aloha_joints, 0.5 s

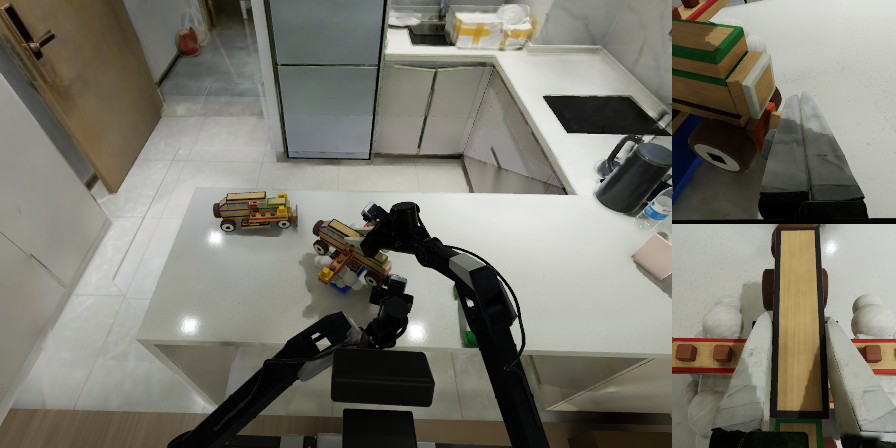R joints 26 142 -114 3 25 -17, 537 18 175, 49 73 -48, 83 -56 0, 31. L joints -56 151 -84 -57 42 -4, 430 -100 117, 96 -24 -17, -24 -97 -2, 0. Camera -76 50 957, 64 2 -77, 4 -100 1
[-0.984, 2.627, -1.472, -0.991, 0.728, -0.067, 0.00, 0.461, 2.484, -1.992, 0.051, 0.433, -0.299, 0.31]

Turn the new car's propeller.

[-0.963, 2.665, -1.322, -1.191, 0.708, -0.063, 0.00, 0.461, 2.484, -1.992, 0.051, 0.433, -0.299, 0.00]
